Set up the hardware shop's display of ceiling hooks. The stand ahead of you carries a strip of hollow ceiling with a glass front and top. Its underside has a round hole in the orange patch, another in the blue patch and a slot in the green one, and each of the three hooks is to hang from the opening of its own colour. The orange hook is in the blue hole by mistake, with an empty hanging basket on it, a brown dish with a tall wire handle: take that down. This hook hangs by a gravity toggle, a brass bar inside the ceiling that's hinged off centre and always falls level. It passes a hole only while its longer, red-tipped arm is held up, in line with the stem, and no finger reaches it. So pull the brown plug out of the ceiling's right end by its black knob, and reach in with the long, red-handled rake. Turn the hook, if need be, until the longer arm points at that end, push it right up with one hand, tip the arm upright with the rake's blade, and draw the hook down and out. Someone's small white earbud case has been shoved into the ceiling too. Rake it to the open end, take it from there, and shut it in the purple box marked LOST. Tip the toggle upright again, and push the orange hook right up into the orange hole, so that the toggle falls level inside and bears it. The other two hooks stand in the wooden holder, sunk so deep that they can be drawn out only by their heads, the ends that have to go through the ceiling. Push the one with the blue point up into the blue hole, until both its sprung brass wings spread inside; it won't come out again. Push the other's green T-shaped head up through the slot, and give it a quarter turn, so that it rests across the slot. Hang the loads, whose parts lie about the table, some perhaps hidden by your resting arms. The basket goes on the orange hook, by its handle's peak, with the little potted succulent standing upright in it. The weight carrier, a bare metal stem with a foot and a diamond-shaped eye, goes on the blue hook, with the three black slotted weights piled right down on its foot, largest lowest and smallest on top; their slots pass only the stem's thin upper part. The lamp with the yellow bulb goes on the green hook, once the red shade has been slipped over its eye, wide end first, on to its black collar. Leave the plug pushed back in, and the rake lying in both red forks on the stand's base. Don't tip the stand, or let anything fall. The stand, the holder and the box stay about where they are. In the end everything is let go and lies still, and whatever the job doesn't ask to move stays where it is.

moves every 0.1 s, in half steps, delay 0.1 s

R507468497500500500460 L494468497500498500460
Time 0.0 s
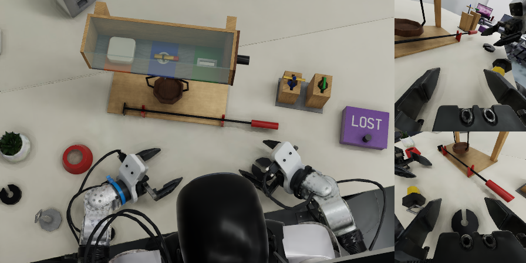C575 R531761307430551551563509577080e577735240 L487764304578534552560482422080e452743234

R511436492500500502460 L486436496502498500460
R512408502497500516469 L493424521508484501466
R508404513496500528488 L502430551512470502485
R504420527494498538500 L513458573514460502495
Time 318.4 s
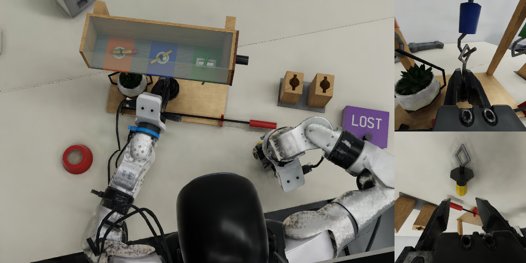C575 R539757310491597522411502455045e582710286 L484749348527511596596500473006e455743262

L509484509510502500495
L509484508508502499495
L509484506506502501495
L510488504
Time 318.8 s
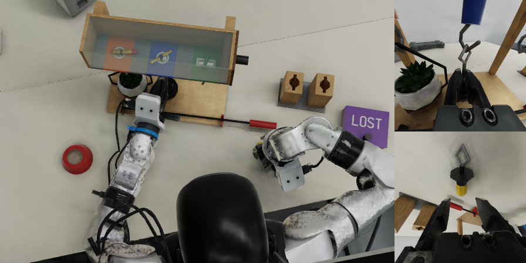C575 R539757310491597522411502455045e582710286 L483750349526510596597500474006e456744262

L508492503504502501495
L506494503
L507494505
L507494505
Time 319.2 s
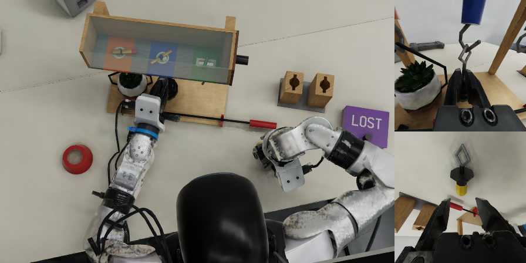C575 R539757310491597522411502455045e582710286 L484750349526509596596500474006e456744262

L507494505
L507494505
L507494505
L508494503
L508494503
L508494503
L508494503
L508494503
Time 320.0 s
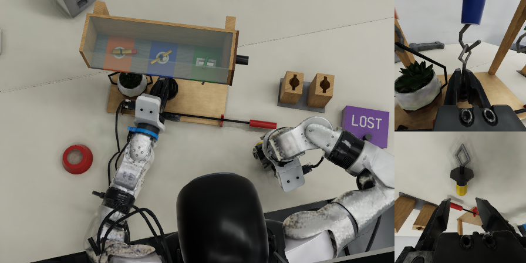C575 R539757310491597522411502455045e582710286 L484750349526509596596501473006e456744262

L506494503
L504494503
L504494503
L504494503
L504494503
R499516504 L504494503500500500523
R496534510 L504494503500500500523
R497548516 L504490503502500500517
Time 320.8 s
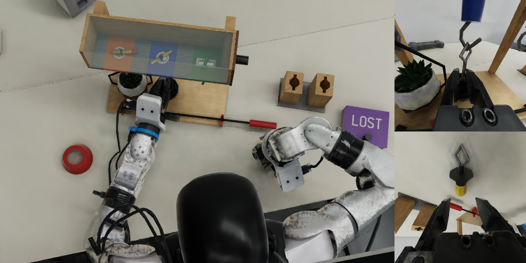C575 R538759310490597522411501455045e581711286 L484751349526511596596501474018e456744262

R499550518 L504486503
R501548516502502498500 L498484477
R501548516 L489480454
R502532511 L478480434502500498500
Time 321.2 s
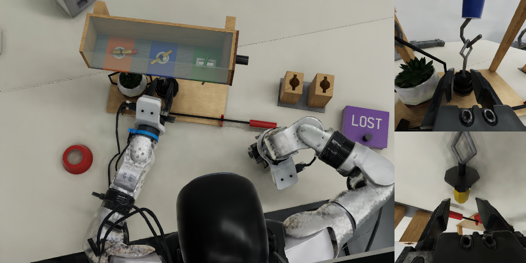C575 R537767313490597522410501456045e579716287 L483752346525512596597502474028e455744260

R503516507 L472478433501498496500
R504506501 L481476456503498494500
R502504498 L471482463501494494500
R502504498 L458494461497490495500
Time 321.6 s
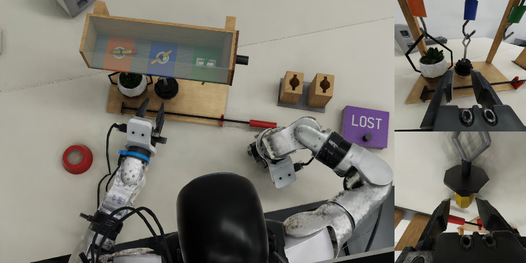C575 R537769314491597523410502456045e578718287 L478752336524514596597502475028e449742249

R502502498 L445500453492488497500
L445496453494488497500
L443496452494486497500
L443496452494486497500
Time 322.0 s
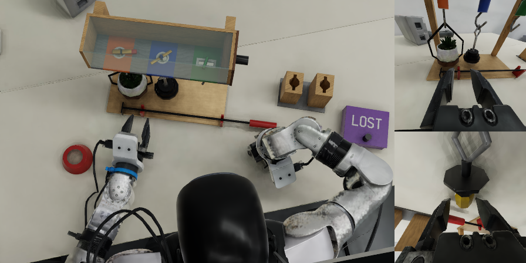C575 R537770314491597523410502456045e578718287 L469755327517522596598501482028e445739240

L441494454494486497500
L439496452492486497500
L441498454494486499500
L441498454494486499500
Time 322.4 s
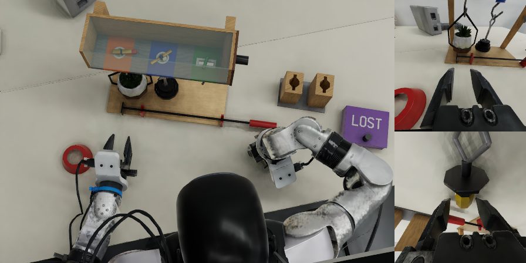C575 R537770314491597523410502456045e578718287 L459758317509530595600501491028e442733231

L441500454494486499500
L441500454494486499500
L442498456494486499500
L446498461494488499500
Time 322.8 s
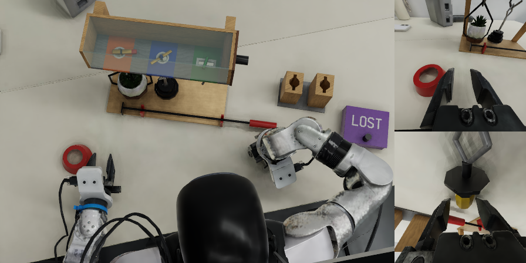C575 R537770314491597523410502456045e578718287 L449760308500536593600501499028e441726224

L451500466496490499500
L458500473498490500500
L469496481500492500500
L472498483498494500500
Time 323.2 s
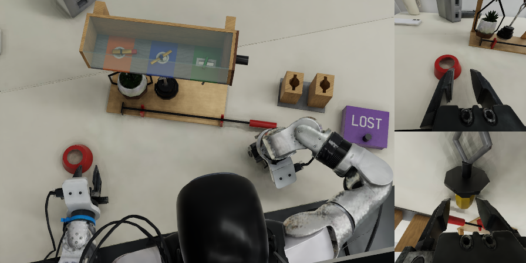C575 R537770314491597523410502456045e578718287 L442761302495540592600501505028e441722220

L476498486
L476500486498496500500
L480498487498494500500
L480498487
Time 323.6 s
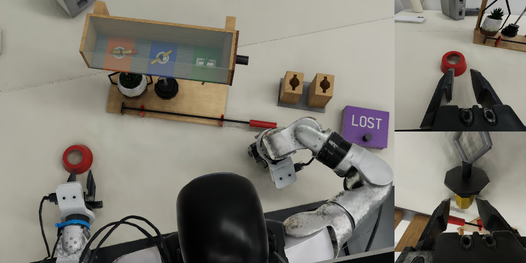C575 R537770314491597523410502456045e578718287 L439762300494542591600501506028e441720219

L482498487
L482498489500496500500
L483498489
L487496494
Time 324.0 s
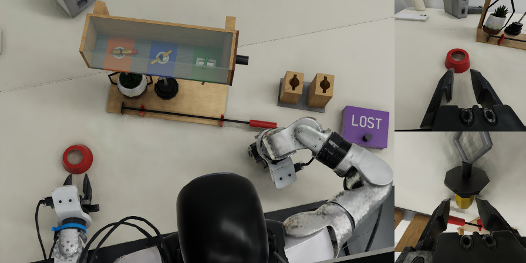C575 R537770314491597523410502456045e578718287 L437762298492543590600501508028e442719218

L490496496
L492496497
L494496497
L494496497
L494496497
L494496497
L494496497
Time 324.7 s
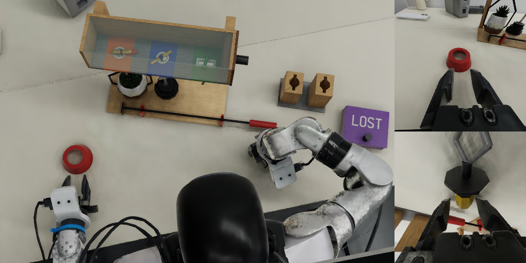C575 R537770314491597523410502456045e578718287 L436762297492543590600501509028e442719217

L496496499
hold
hold
hold
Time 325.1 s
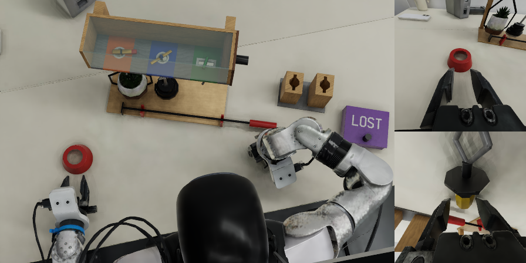C575 R537770314491597523410502456045e578718287 L436762297491543590600501509028e442719217

R500500500500500500460 L498500500500500500540
R500500500500500500460 L498500500500500500540
R500500500500500500468 L498500500500500502538
R500500500500500500475 L498502500500500502519
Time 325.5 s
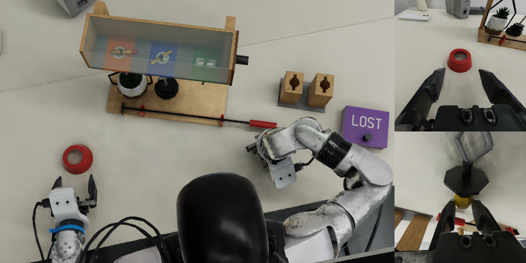C575 R537770314491597523410502456025e578718287 L436761297491542590600501509066e442719217

R500500500500500500475 L498502500500500502508
R500500500500500500475
hold
hold
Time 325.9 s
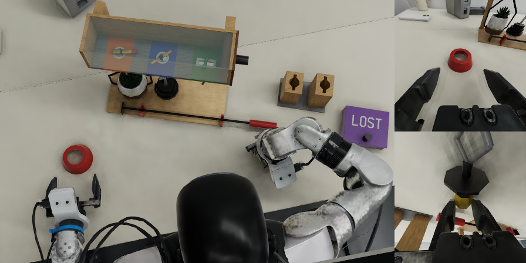C575 R537770314491597523410502456025e578718287 L435762297491543590600501509079e441719218

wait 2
L500506512
L496514526
L495520534
L493526529
L494526525
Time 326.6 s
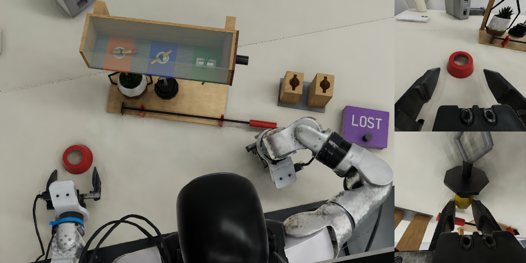C575 R537770314491597523410502456025e578718287 L435763302492542591600501509079e441722221

L495524521
L495520517
L496514510
L496510510
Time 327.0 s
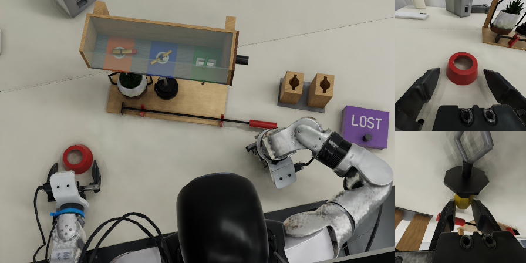C575 R537770314491597523410502456025e578718287 L434766306491542590600501510079e441726225

L498510512
L499508516
L500510514
L498510514
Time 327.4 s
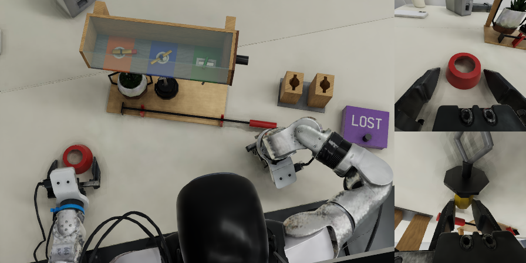C575 R537770314491597523410502456025e578718287 L433768308491543590600501510079e441727226

L499506508
L499504504
hold
hold
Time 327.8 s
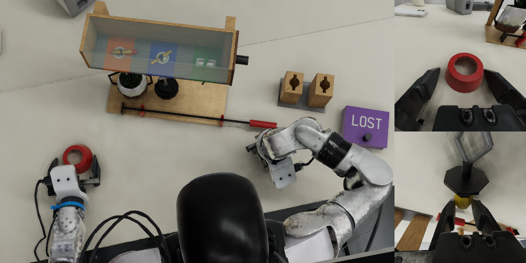C575 R537770314491597523410502456025e579717287 L433769309491543590600501510079e441729228

hold
R500474500
R500446500
R494420497498500502490
R489412492495500503490
R485430492489512508490
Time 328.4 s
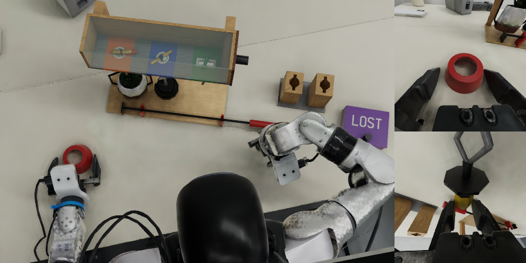C575 R538761315493597524410504456025e579713288 L433769309491543590600501509079e441729228

R480450489480522513490
R475476490473530516490e494472513
R478486497473536516490e492476513
R479498495471538514490
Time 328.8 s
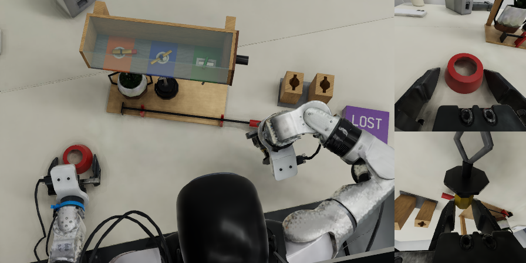C575 R535752314489598516406495467025e579707290 L433769309491543590600501509079e441729228

R475500494471538516490
R474496498473536516490
R476492500473536516490
R474492500473536516490e492488509
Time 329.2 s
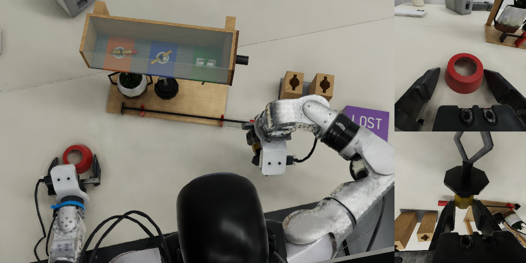C575 R532752313484599502402484490025e578706291 L433769310491543590600501509079e441729228

R472490500475536516490e495486507
R474494500473538516490
R474496498473538516490
R471492501473538518490
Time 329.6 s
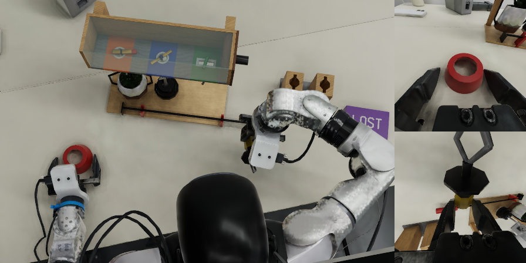C575 R528752313476597492404477513025e577705292 L433769310491543590600501509079e441729228

R472492500473538518490
R472492500473538518490
R471490501475536516490
R469490501475536516490
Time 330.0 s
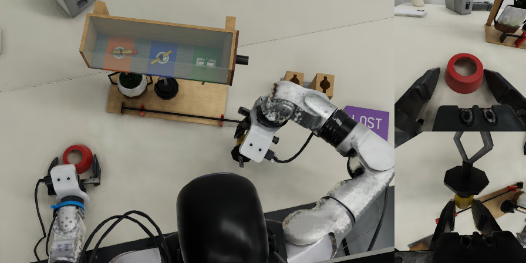C575 R524752313465592484411473538025e576707292 L433769310491543590600501509079e441729228

R469488501475536518490
R469488503475538518490
R469486503475538518490e500498500
R469486505475538518490
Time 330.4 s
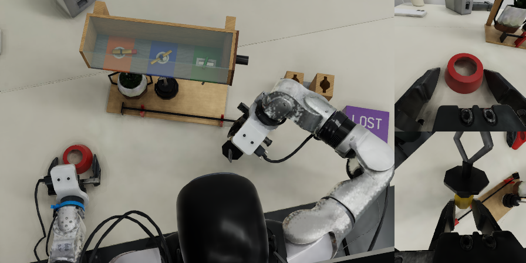C575 R520751313454586479424474560025e577708292 L433769310491543590600501509079e441729228

R473490502475536516490
R471488501475536516490
R472490500475536516490
R469486501475536518490
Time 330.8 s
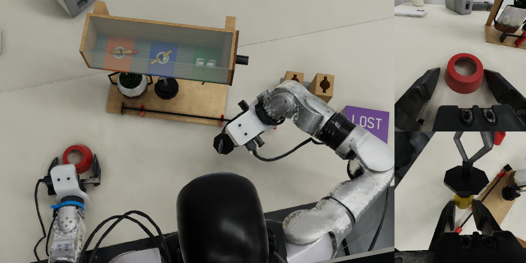C575 R517751313443579478441479578025e577708292 L433769310491543590600501509079e441729228

R469486503475536518490
R471484503475534518490
R471484501477532517490
R477484502484522512490
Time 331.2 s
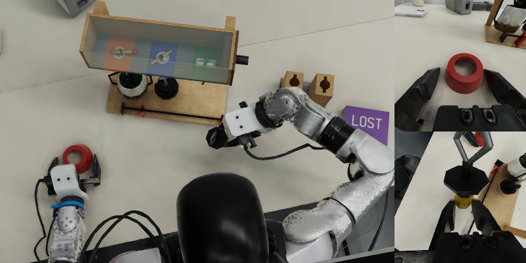C575 R513750314432571480461488591025e577710291 L433769310491543590600501509079e441729228

R478486500486522512490
R477488502484524514490
R478486500486522514490
R479484503486520512490
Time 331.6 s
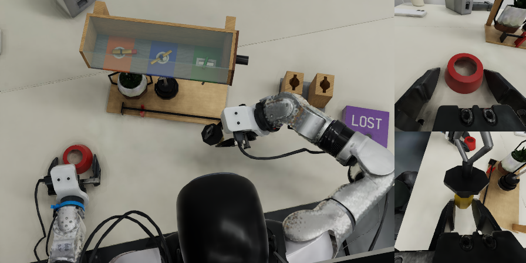C575 R510750314426565484475496597025e578711290 L433769310491543590600501509079e441729228

R480484501486520512490
R484488501491514509490
R488488500495506507490
R492488501
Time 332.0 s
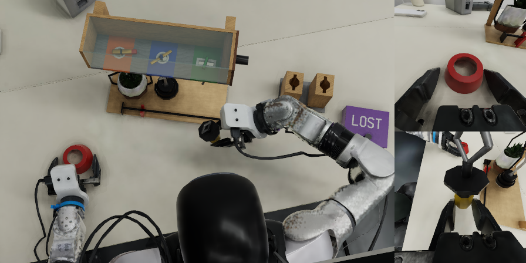C575 R509750314422561487486502599025e578712290 L433769310491543590600501509079e441729228

R492488501
R494488501
R494488501
R494488501
R494490501
R494490501
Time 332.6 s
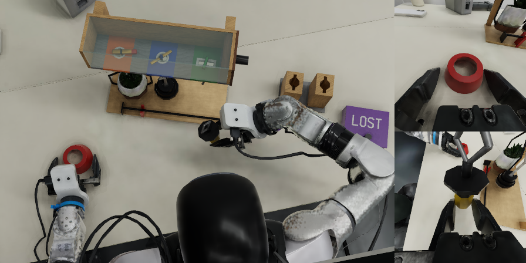C575 R508749314421560487486503599025e578712290 L433769310491543590600501509079e441729228

R494492501
R494492501
R496492501
R496492501
R496492501
R496492501
R496492501
R496494501
R496494501
R496494501
R496494501 L500500500498500500495
R496494501 L500500500500500500495
R498494502 L500500500500500498490
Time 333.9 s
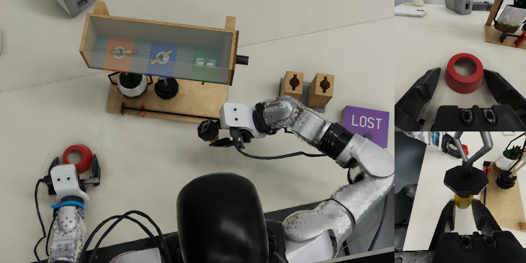C575 R508749314421560487486503599025e578712290 L433769310491543590600501509076e441729228

R498494502 L500500500500500498490
R498496500 L498500500500498500490
L498500500500498500490
L500500500500500500495
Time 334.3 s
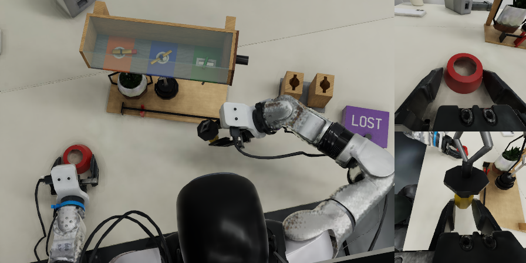C575 R508749314421559487486502599025e578712290 L433769310491543590600501509069e441729228

L500500500500500500495
L500500500500500500495
L500500500500500500505
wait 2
L500468498
L500438498
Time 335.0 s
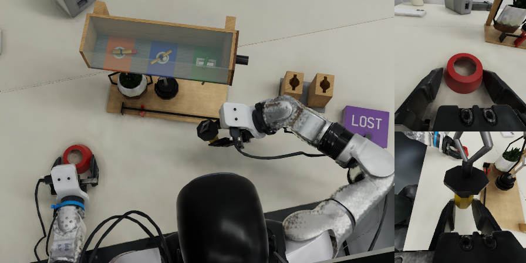C575 R507748314420559487486502599025e578712290 L433769309491544590600502509068e440727228

L515410505505508497500
L533402511509516493500
L554426515511526492500
L568450517515536492500
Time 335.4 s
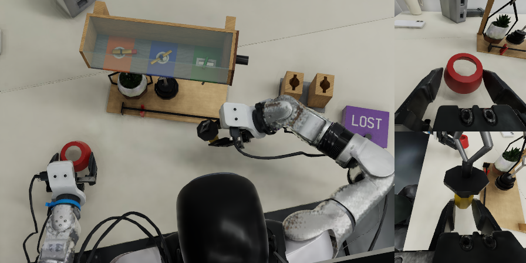C575 R507748314420559487486502599025e578712290 L436756309497543590600502502069e437719226

L577470514515540492500
L577478512515542494500
L580480509513544496500
L578480508513544496500
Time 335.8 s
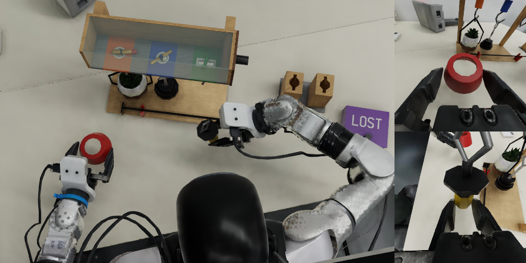C575 R507748314420559487486502599025e578712290 L449751312521535591598497479069e436719228

L576480506511544498500
L574478506509544497500
L572474503506544499500
L572474503506544499500
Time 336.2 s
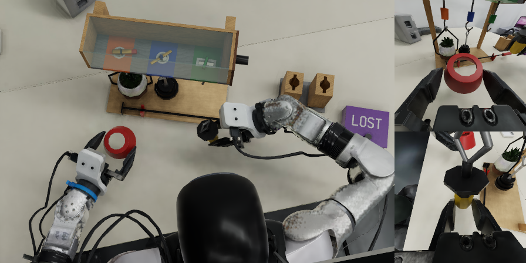C575 R507748314420559487486502599025e578712290 L463746314545528585589497454069e435720232

L571472501504544501500
L573470502504546501500
L569470499500546502500
L569468499500546500500
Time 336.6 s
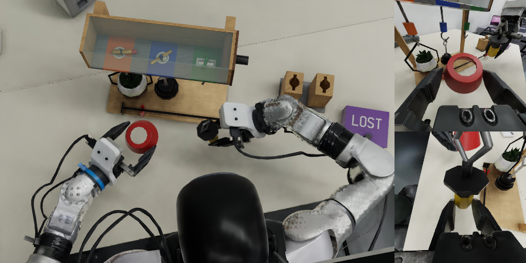C575 R507748314420559487486502599025e578712290 L475740315566526571573501431069e434720239

L565466498496544499500
L563464498496544499500
L559462497492542501500
L557460497492542501500
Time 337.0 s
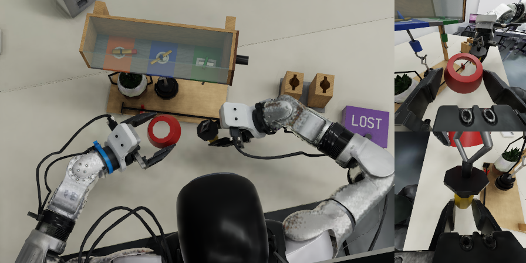C575 R507748314420559487486502599025e578712290 L487733315583526550551503414069e433720250

L557458497490542500500
L557458497490544500500
L549464498489538502500
L541470498489532502500
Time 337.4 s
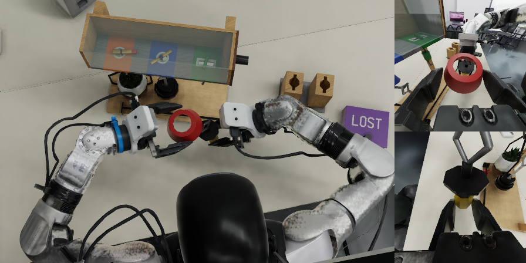C575 R508748314421559487486502599026e578712290 L497725316592529526527501404069e435719262

L525482498494520501500
L508492501496508499500
L498496502
L499490504
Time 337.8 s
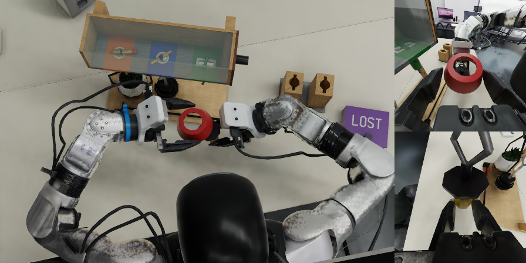C575 R508748314421559487486502599025e578712290 L502723315594531514515497401069e438718269

L501490504
L501490504
L501490504
L501490504
L501490504
L501490504
L501488504
L500490502
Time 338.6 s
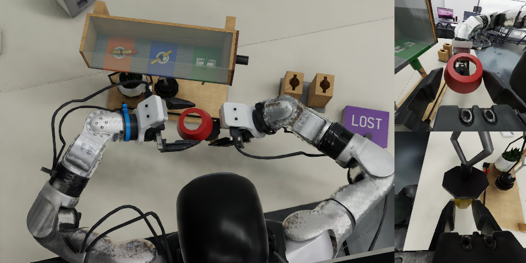C575 R508748314420559487486502599025e578712290 L502723315594530513515496401069e438718269

L500492502
L500494502
L500494502
L500494502
L500494502
L500494502
L500494502
L500494502
L500494500
L500496500
hold
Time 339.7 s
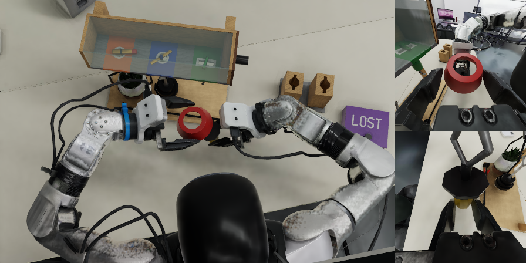C575 R507748314420559487486502599025e578712290 L501722315594530514515497401069e438718269

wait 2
L504508499503500505500
L509518497504500511500
L515526496502500511500
L518528499501500506500
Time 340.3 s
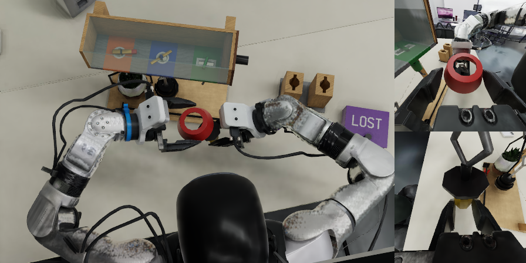C575 R507748314420559487486502599025e578712290 L502723315594532514515499401069e438718269

L520526499
L520524501
L520522501
L520520501
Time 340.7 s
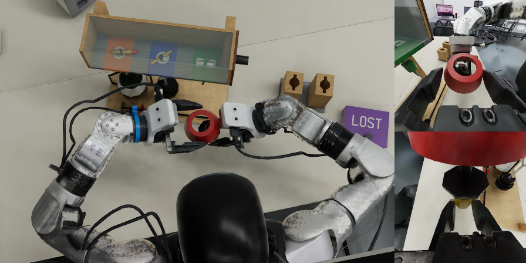C575 R507748314420559487486502599025e578712290 L506727315593533514515500401069e439720270

L516522501
L514524500
L510526500
L506530501
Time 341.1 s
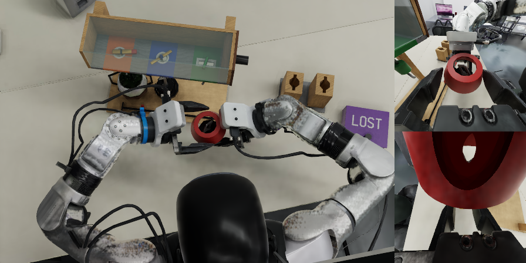C575 R507748314420559487486502599025e578712290 L509730315593533514514501401069e441722271

L502530500
L502526500
L502522498
L502522498
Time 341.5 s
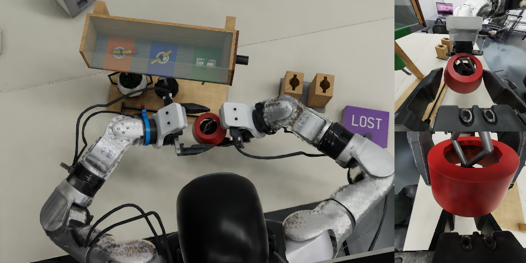C575 R507748314420559487486502599025e578712290 L509734316593534515515501401069e441724271

L503522496
L503522496
L503518496
L503512496
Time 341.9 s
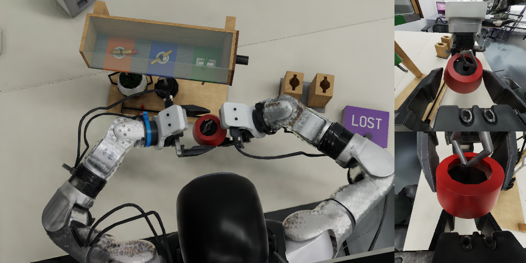C575 R507748314420559487486502599025e578712290 L509736316593534515516501401069e442725270

L503508496
L503506496
L503506496
L503506496
L503506496
L500504498
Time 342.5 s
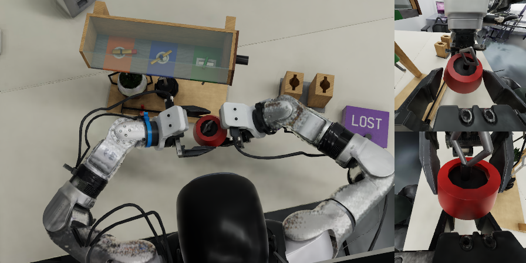C575 R507748314420559487486502599025e578712290 L509737316593534515515501401068e442725270

hold
hold
hold
L500502498500500500514
L500502498500500500512
